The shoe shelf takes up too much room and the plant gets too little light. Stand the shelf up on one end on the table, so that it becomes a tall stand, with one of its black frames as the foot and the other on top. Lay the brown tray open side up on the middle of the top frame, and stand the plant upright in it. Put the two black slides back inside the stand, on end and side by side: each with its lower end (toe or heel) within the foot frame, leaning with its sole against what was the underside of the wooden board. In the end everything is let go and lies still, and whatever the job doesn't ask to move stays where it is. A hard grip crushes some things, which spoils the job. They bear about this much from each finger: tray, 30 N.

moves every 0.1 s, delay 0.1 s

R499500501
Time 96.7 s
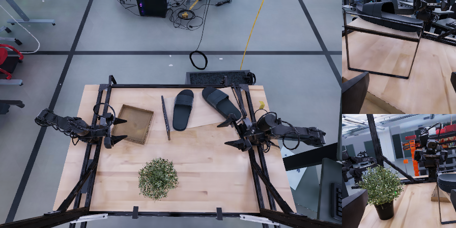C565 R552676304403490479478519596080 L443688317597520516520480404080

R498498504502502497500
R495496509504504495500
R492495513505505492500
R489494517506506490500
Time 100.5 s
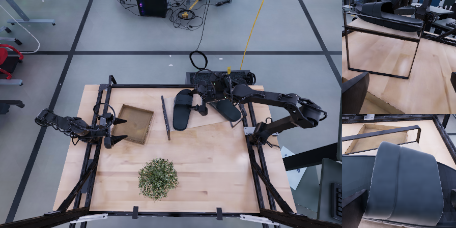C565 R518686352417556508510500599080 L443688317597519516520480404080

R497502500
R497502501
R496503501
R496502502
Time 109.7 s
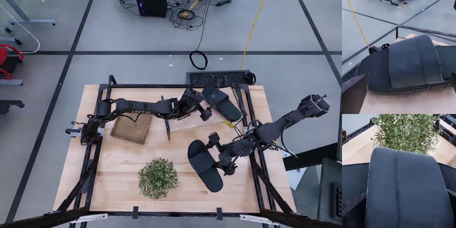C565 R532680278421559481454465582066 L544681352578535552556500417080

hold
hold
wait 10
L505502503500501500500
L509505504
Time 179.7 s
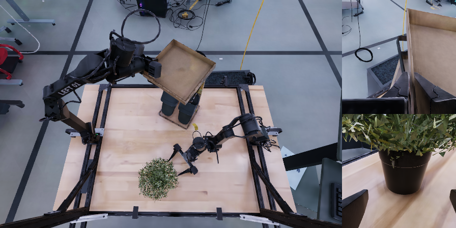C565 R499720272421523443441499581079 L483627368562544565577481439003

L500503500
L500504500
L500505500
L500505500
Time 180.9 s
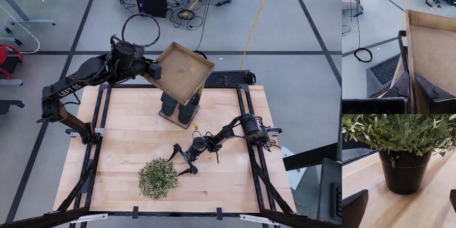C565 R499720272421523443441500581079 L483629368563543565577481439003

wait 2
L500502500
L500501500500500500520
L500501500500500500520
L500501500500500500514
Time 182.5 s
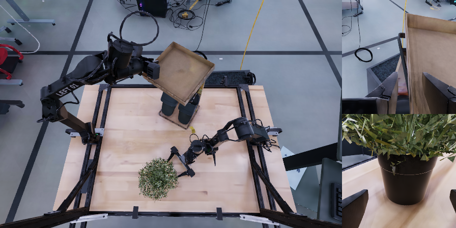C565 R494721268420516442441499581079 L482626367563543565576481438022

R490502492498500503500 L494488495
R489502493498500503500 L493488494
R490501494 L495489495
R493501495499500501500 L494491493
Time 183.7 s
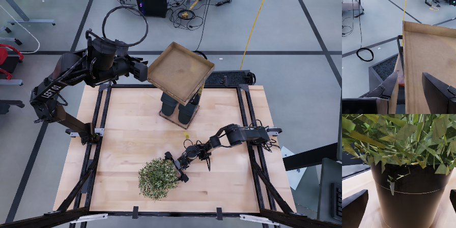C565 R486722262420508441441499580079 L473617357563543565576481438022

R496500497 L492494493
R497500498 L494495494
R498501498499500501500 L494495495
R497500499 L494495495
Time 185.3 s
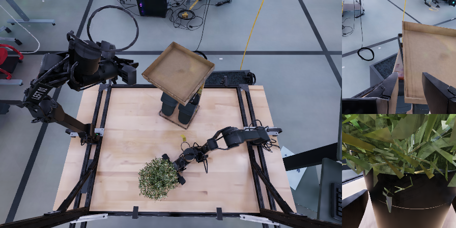C565 R482722259420505441441500581079 L466612351563543565576481438022

R499501498 L497497497
R498500499 L497497497
R498500499 L498498498
hold
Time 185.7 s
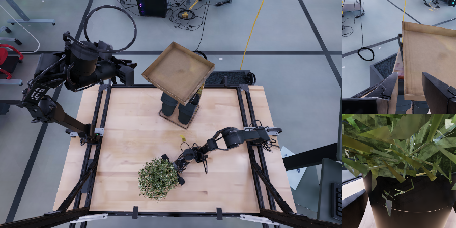C565 R482722259419505441441500581079 L465611350563543565576481438022

hold
hold
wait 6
R500500500500500501460
R500500500499500501460
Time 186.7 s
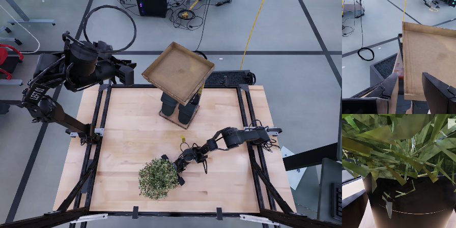C565 R481722259419505441441499581070 L465611350563543565576481438022

R500500500500500500460
R500500500500500500460
R500500500500500500460
R500501500500500500460
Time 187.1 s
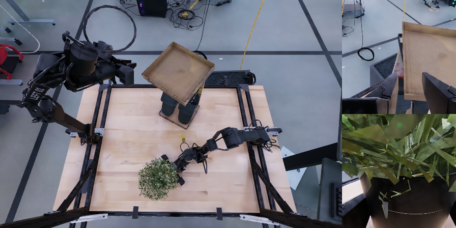C565 R481722259419504441441500581067 L465611350563543565576481438022

R501488501
R501476502
R504461509500505500490
R505450516500509501490
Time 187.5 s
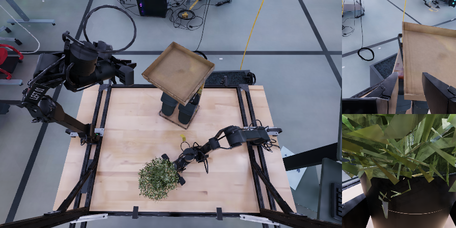C565 R483715260419506442442500581067 L465611350563543565576481438022

R506445519499510501490
R507446518499510501490
R508447518500510500490
R507447519500510500490
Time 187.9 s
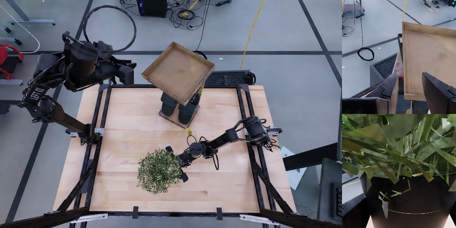C565 R485694267411506455455500589067 L465611350563543565576481438022

R506446519500510501490
R507446519500510501490
R507445519500510501490
R507445518499509500490
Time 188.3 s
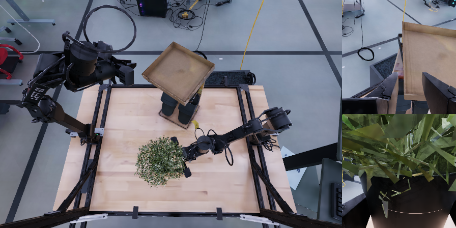C565 R488674274406506467467499594067 L465611350563543565576481438022

R507445519499510501490
R507446519500510501490
R507445519500510501490
R508445519500510500490
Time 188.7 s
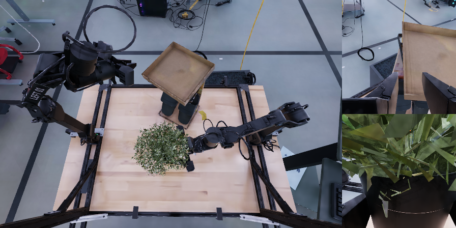C565 R490653281402506480480499598067 L465611350563543565576481438022

R508445518499510500490
R508444519499510501490
R508445519500509501490
R508446519500510501490
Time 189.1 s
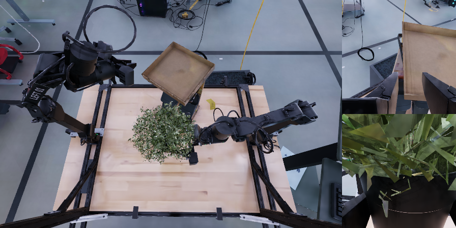C565 R492632288400507493493499600067 L465611350563543565576481438022

R508445519500510501490
R509445518500510501490
R509445519500510501490
R509446519500510501490
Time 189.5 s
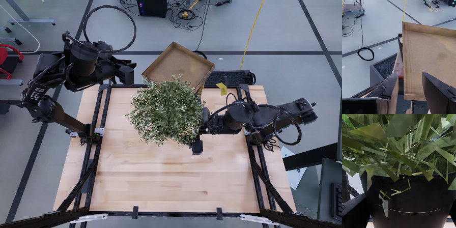C565 R495611296400506507507498600067 L465611350563543565576481438022

R509446519500510501490
R509445519499510501490
R505467512499506500490
R503488505
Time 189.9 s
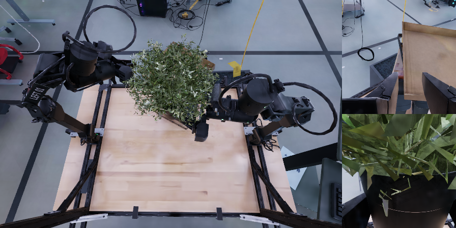C565 R499591303402505520520498598067 L465611350563543565576481438022

hold
hold
R501497500
R501496500
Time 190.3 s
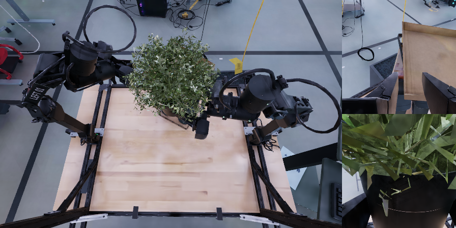C565 R498592302402506520520498598067 L465611350563543565576481438022

R501498500
hold
hold
hold
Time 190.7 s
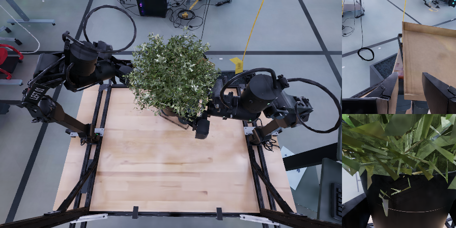C565 R498592302402506520519498598067 L465611350563543565576481438022

hold
R499504512501502500490
R495515542501508497490
R494529576501516494490
R501541600501521491490
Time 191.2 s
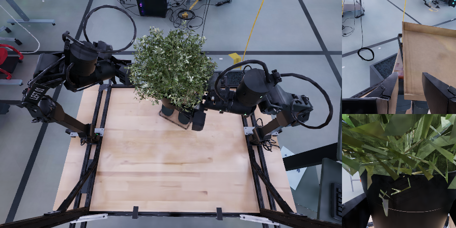C565 R496598318405510530530497595067 L465611350563543565576481438022

R513544604501521491490
R520539590500518493490
R517525556499512496490
R508510523500505498490
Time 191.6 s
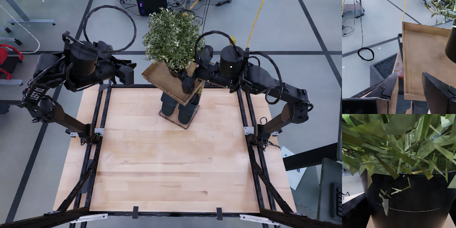C565 R503613354417519553553493585067 L465611350563543565576481438022

R501502504
hold
hold
hold
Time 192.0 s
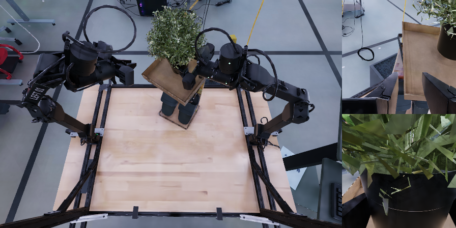C565 R503613355418519553553492585067 L465611350563543565576481438022

hold
R500502499
R500503499
R500505500
R500505501
R500504500
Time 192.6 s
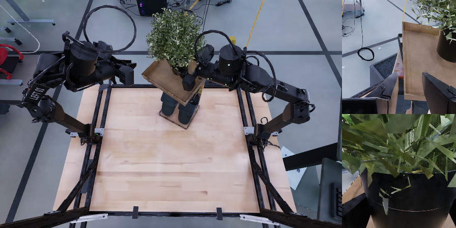C565 R503615354417519553553492585067 L465611350563543565576481438022

R500504500
R500504500
R500504500
R500505500
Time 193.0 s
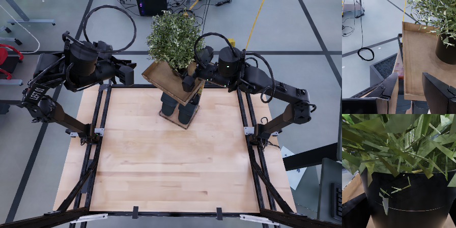C565 R503616354417519553553492585067 L465611350563543565576481438022

R500505500
R500504500
R500504500499500500490
R500504501
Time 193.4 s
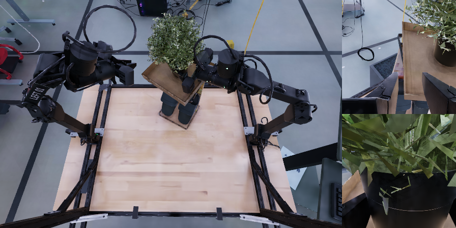C565 R503618354417519553553492585067 L465611350563543565576481438022

R500504500
R500504500
R500504500
R500504500
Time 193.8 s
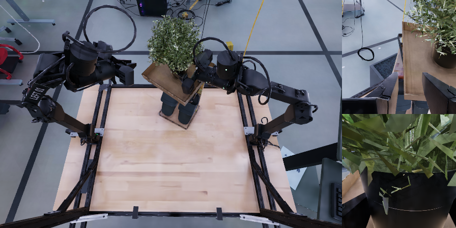C565 R503620354417519553553492585067 L465611350563543565576481438022

R501503500
R500505500
R499506500
R500500500
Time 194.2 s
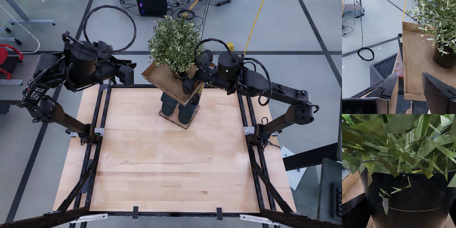C565 R503620354417518553553493585067 L465611350563543565576481438022

R500500500
hold
R499502500
R499502500
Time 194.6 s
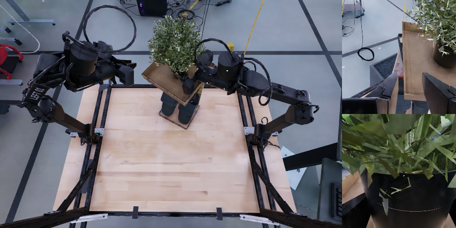C565 R503620354417518553553493585067 L465611350563543565576481438022

R499501500500500501514
R499501500500500501513
R500502500500500500512
hold
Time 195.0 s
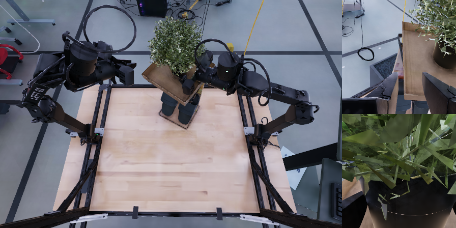C565 R503620354417518553553493585078 L465611350563543565576481438022

hold
hold
hold
R505500497499500499500
R510500493499500497500
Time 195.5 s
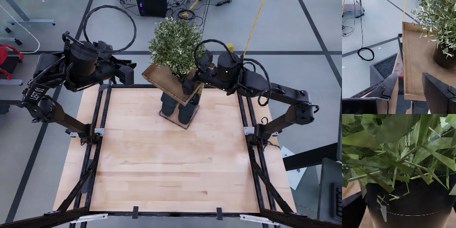C565 R504621354417519553553493585079 L465611350563543565576481438022

R513500492498500497500
R513498493
R512499493
R512498492500500499500
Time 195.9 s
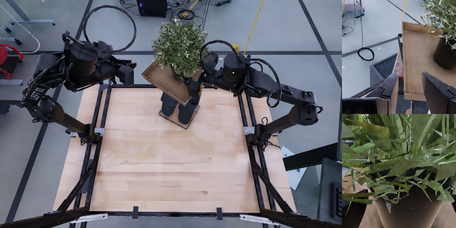C565 R509620350418522552552493585079 L465611350563543565576481438022

R512499492
R509498495
R508498495
R509496495501500501500
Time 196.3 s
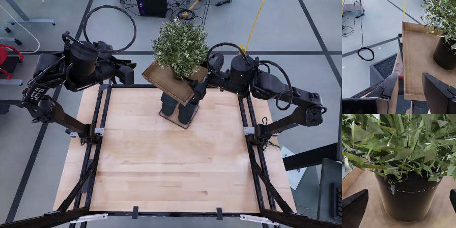C565 R513619348418522552552493585079 L465611350563543565576481438022

R512494493
R512494493501500501500
R511494492501500502500
R512494493
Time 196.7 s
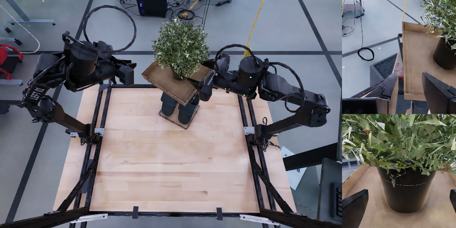C565 R517616345417520553552493585079 L465611350563543565576481438022

R511495493501500502500
R508496495
R520485487502500503500
R533473479503500504500
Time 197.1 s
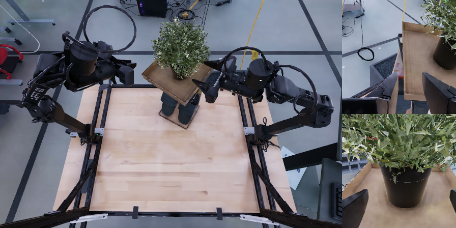C565 R522614341417517552552493585079 L465611350563543565576481438022

R525479485502500503500
R509492496
hold
hold
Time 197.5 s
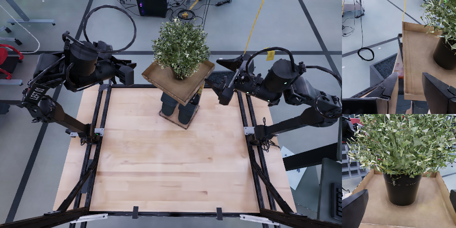C565 R529607338416513553553493585079 L465611350563543565576481438022

hold
hold
hold
hold
